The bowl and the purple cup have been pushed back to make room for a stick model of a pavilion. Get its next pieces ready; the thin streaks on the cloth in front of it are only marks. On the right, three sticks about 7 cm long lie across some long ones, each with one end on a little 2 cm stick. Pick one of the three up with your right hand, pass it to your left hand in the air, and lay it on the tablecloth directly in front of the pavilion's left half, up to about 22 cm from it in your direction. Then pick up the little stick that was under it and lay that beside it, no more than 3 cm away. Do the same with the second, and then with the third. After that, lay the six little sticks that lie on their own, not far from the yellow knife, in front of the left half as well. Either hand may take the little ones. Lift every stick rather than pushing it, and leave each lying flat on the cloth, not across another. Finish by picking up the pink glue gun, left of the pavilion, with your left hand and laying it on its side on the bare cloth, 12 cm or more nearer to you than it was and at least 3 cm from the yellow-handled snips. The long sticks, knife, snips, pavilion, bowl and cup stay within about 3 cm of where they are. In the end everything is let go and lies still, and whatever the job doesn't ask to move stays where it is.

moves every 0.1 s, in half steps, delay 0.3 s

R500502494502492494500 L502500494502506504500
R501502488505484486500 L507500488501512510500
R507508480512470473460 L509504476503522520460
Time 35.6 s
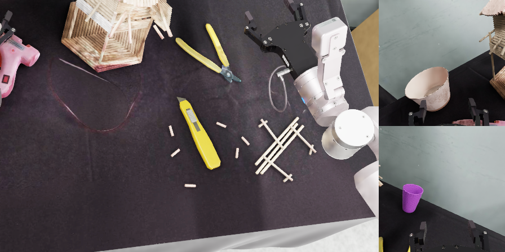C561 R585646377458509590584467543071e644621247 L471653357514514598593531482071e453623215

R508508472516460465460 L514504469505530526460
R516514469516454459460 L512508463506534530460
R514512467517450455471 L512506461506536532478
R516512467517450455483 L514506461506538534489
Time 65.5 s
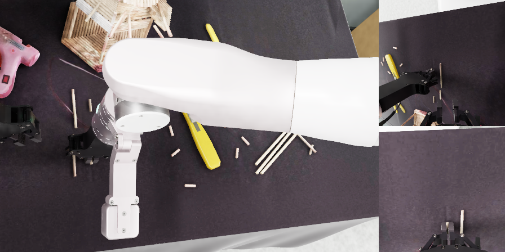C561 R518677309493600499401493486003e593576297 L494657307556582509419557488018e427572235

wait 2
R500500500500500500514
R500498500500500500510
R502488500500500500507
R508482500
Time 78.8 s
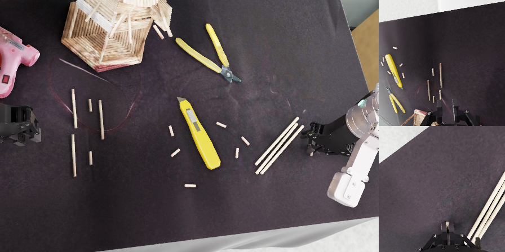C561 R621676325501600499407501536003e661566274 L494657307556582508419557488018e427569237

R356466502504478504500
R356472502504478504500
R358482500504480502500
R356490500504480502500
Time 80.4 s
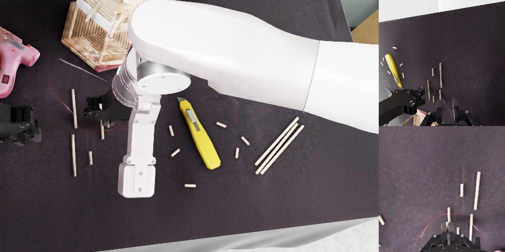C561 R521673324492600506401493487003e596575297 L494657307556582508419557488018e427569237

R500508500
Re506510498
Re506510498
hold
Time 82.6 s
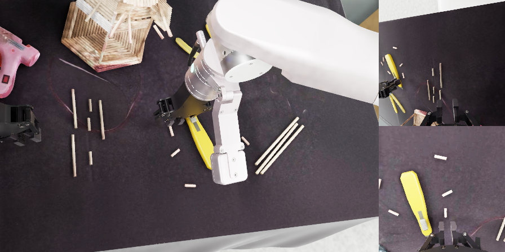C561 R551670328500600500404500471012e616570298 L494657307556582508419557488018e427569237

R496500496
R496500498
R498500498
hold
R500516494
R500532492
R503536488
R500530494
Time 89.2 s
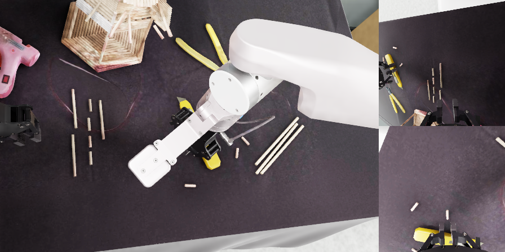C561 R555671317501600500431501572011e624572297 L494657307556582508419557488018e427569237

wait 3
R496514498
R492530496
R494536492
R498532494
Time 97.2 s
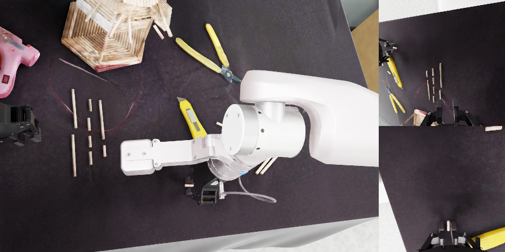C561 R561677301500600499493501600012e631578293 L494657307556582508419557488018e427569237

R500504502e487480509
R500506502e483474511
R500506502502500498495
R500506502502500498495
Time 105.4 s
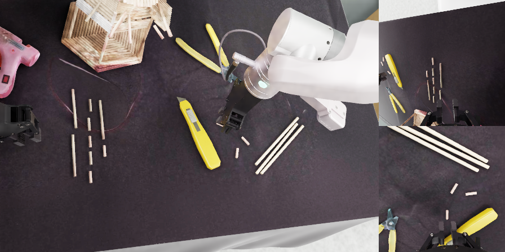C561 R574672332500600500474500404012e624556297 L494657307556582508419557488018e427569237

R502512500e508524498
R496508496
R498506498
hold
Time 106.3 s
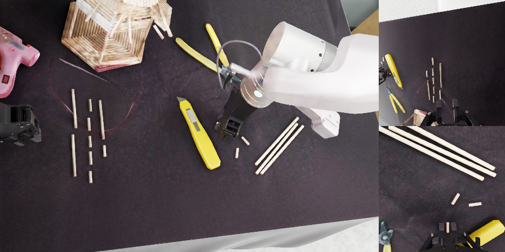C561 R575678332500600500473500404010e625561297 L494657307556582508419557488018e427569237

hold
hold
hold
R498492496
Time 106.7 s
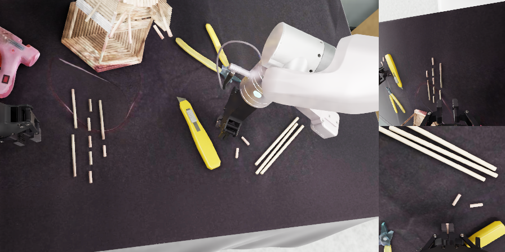C561 R575678332500600500473500404003e625562297 L494657307556582508419557488018e427569237

R496484496498502500500
R475468489498514500500
R455454481500524502500
R420456461500536504500
R401464446498548504500
R384474431496554506500e443494513
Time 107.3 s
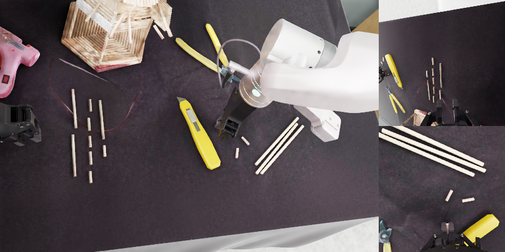C561 R573674330501600499466500406003e625562297 L494657307556582508419557488018e427569237

R378480427496560504500e419474517
R376486429498566500500e405478515
R374494423498570498500e403498510
R376506421496566498500e406522505
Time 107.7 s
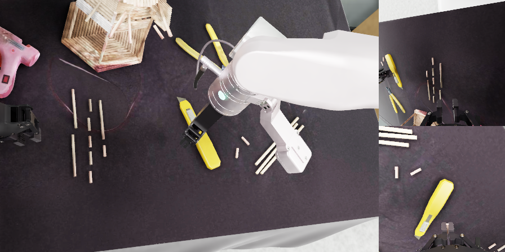C561 R555669321496600498439496421003e621565297 L494657307556582508419557488018e427569237

R384516427496556502500
R399526444498550504500
R405530444498544504500
R436532462498530502500
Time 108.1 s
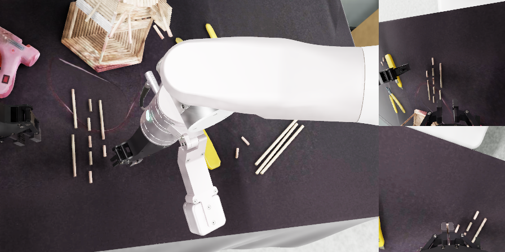C561 R531669306495600498410495458003e604565299 L494657307556582508419557488018e427569237

R461532476498518500500
R484524495500510500500
R494516498e498524494
R500508504e504518498
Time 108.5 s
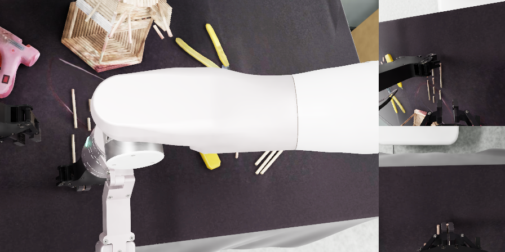C561 R515675297493600499402493483003e592574297 L494657307556582508419557488018e427569237

R500502504
R500500504
R500500506
R500500504
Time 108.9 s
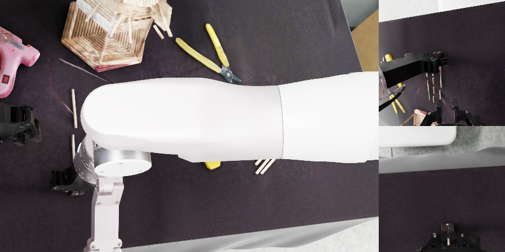C561 R514678296493600499401493486003e590578296 L494657307556582508419557488018e427569237

R500498504
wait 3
R500498502500500500509
R500496502500500500509
R502488502500500500507
R506482502
R528468508500502500500
R551460515500506498500
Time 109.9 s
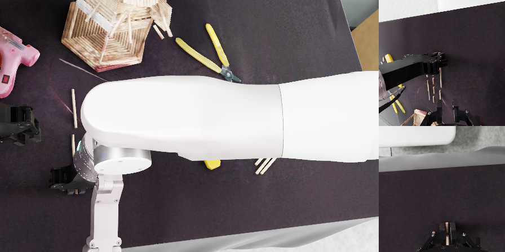C561 R514677297493600499401493486010e591577296 L494657307556582508419557488018e427569237

R588462531500512496500
R610468538500514498500
R628478543500516498500
R630488541500516496500
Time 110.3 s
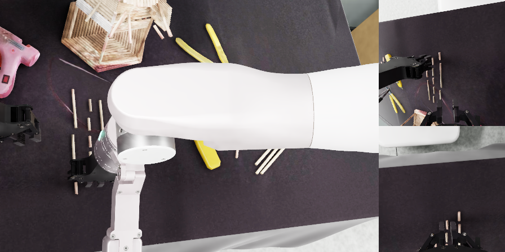C561 R522671300494600499401494489011e599573298 L494657307556582508419557488018e427569237

R630494541500514496500
R628498541498514496500e593468479
R630502541498516496500e588470473
R630504541500516496500
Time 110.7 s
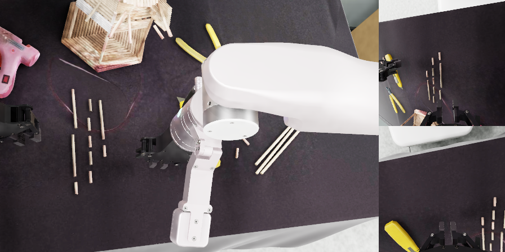C561 R547667309496600500400496500011e620567298 L494657307556582508419557488018e427569237

R616510537500514496500
R596514530500512498500
R559514519500508498500
R531512510
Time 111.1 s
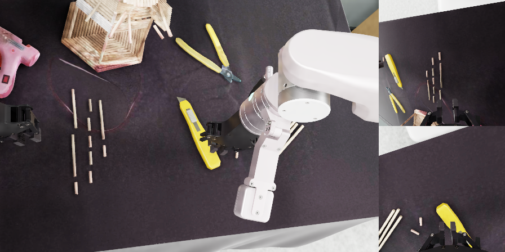C561 R572668317499600500401499511011e636563293 L494657307556582508419557488018e427569237

R506506500
R504504498
hold
hold
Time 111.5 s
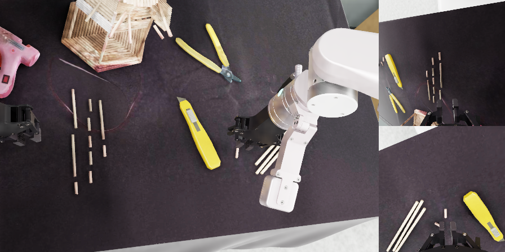C561 R583670321500600500401500516011e643563289 L494657307556582508419557488018e427569237

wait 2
R498518492
R499532488
R499536488
R498530494
R498518498
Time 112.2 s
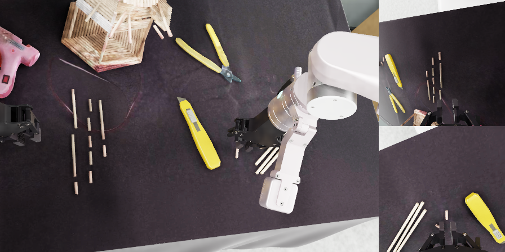C561 R583672320500600500401500515011e643563289 L494657307556582508419557488018e427569237

R498510498
R498506500
R498506500
R498504500
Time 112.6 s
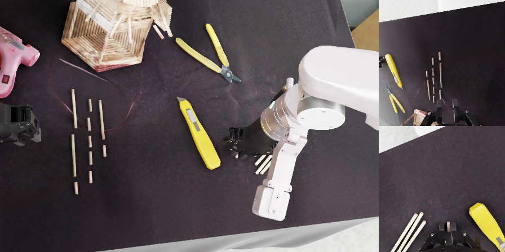C561 R583677319500600500401500515011e641566290 L494657307556582508419557488018e427569237

R498504500
R498506498500500500495
R498506498500500500495
R498506498500500500495
R498504498
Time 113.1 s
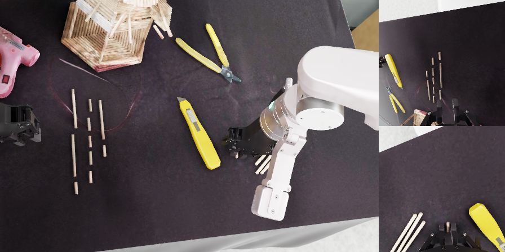C561 R583678319500600500401500515010e641566290 L494657307556582508419557488018e427569237

R498504498
hold
R498504498500500500507
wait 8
R498494498
R496484498
R470468492500496502500
R446454491500492504500
R407454483500486504500
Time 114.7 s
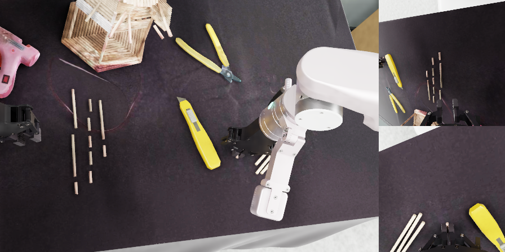C561 R583678319501600500401501515003e641566290 L494657307556582508419557488018e427569237

R385462477502482504500
R367476472502480506500
R367486472500480506500
R367500472500480504500
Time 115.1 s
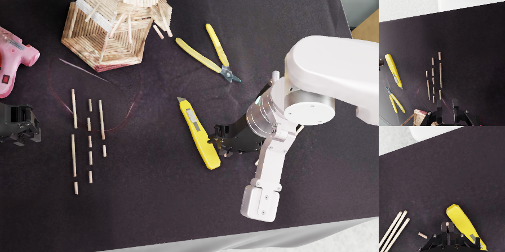C561 R571671316499600500400499509003e635564293 L494657307556582508419557488018e427569237

R369508470500482504500
R379520471500484504500
R389528476500484504500
R423534482500488504500
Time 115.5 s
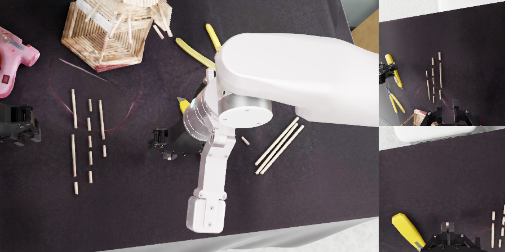C561 R545669311496600500400496496003e617567298 L494657307556582508419557488018e427569237

R453534487500494502500
R482526497
R492518498
R500508500
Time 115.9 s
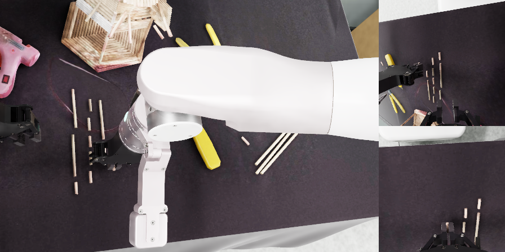C561 R526675307493600499401493486003e601572298 L494657307556582508419557488018e427569237

hold
hold
hold
R500498498500500500514
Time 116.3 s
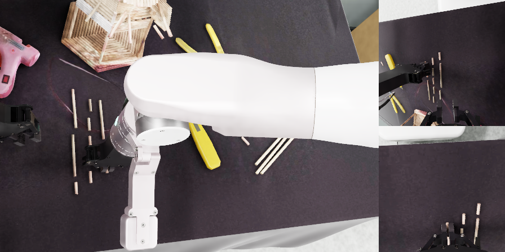C561 R525678307494600499401493486003e599575298 L494657307556582508419557488018e427569237

R500496498500500500508
R502490500500498500506
R506484500
R526470509500494500500
R543458516500488500500
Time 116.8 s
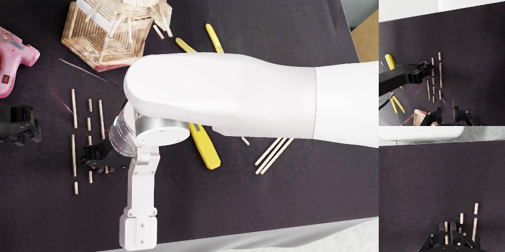C561 R524677306493600499401493486011e599574298 L494657307556582508419557488018e427569237

R576460532502478498500
R598466538502470498500
R614478543502470496500
R616484545504468496500
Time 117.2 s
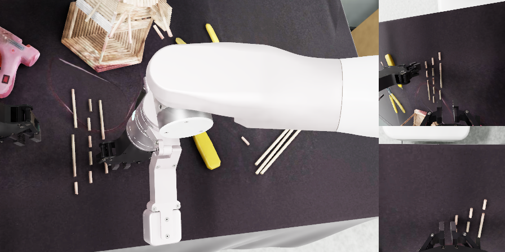C561 R531672308494600498403494478011e606570299 L494657307556582508419557488018e427569237

R618490543502468496500e589488481
R620494541502468496500e590496475
R616500539502470498500
R616502537500468498500
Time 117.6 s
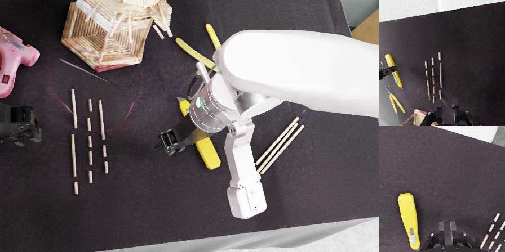C561 R553668316497600499411497455011e621563297 L494657307556582508419557488018e427569237

R602504534500474498500
R584508529502480498500
R549510517502488500500
R524510509e498480502
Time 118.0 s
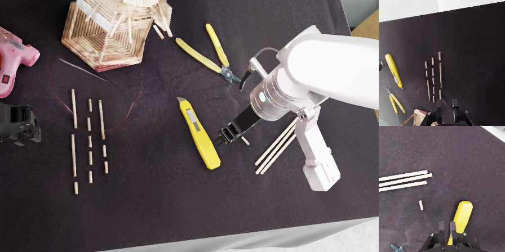C561 R577669323499600499425499434011e637563292 L494657307556582508419557488018e427569237

R504504504e488478507
R504496508
R500496506
R500496506
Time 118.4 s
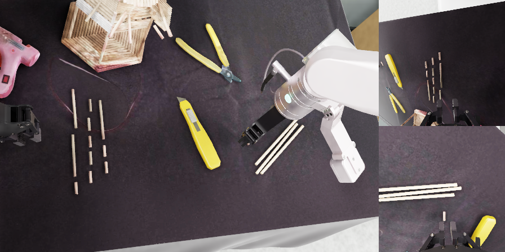C561 R586671326499600499430499429011e642563290 L494657307556582508419557488018e427569237

R498496506
R498498504
hold
hold
hold
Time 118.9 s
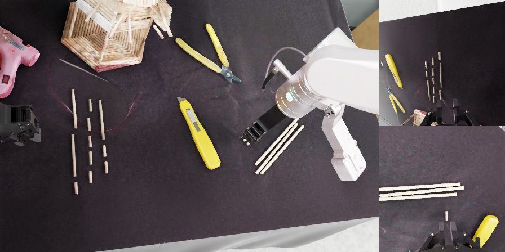C561 R586671326500600500430500429011e641562290 L494657307556582508419557488018e427569237

R502514498500498500500
R506530494
R507536490
R507532490e483500509
R502520494e483492509
R504510498
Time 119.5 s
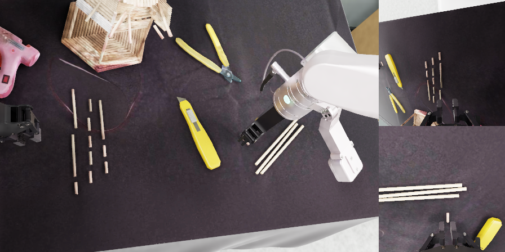C561 R586674327499600501430500428011e641563290 L494657307556582508419557488018e427569237

R502504500
R502504498
R502504498
R502504498
